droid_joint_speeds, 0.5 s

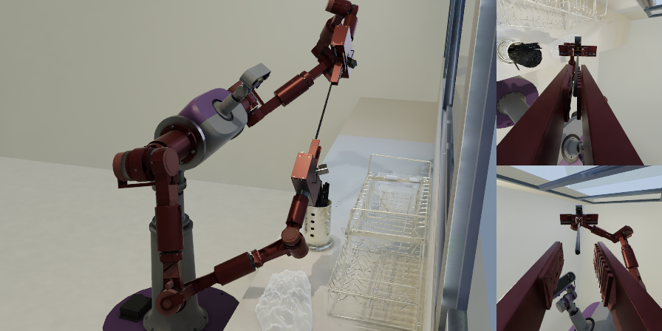R joints -32 71 72 -111 146 55 6, 559 -96 373, 0 77 64, 1 64 -77, 26. L joints -85 57 -8 -82 -145 76 -65, 560 99 535, 0 -77 -64, -1 -64 77, 4. Base. Camera 984 -1721 923, -35 87 -34, 93 37 0

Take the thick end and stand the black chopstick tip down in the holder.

[0.08, 0.09, -0.07, -0.04, -0.12, -0.14, 0.09, 0.72, 0.00, 0.00, 0.00, 0.00, 0.00, 0.00, 0.00, 0.99, 0.000, 0.000, 0.000]
